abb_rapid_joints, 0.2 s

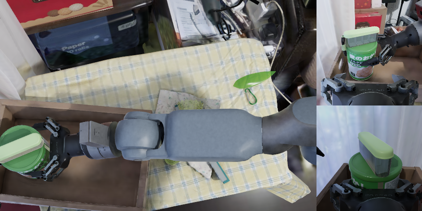R joints -2 80 -64 80 56 -10 -4, 428 326 98, 16 89 -42, 98 -18 0, 98. L joints 108 -80 -73 -135 -14 34 44, 304 328 143, 79 -22 -58, -27 -96 1, 103. Camera 172 68 1098, 29 -6 -96, -22 -98 0
T_ROB_R: MoveAbsJ [-2.0,79.8,-63.6,79.7,55.9,-9.7,-4.4], vmax, fine, tool0;
T_ROB_R: g_MoveTo 98.0;
T_ROB_L: MoveAbsJ [108.4,-79.6,-72.8,-135.3,-14.4,34.4,43.6], vmax, fine, tool0;
T_ROB_L: g_MoveTo 103.2;

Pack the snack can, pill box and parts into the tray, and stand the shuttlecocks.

T_ROB_R: MoveAbsJ [-2.2,80.0,-63.7,79.5,55.8,-9.5,-4.6], vmax, fine, tool0;
T_ROB_R: g_MoveTo 82.6;
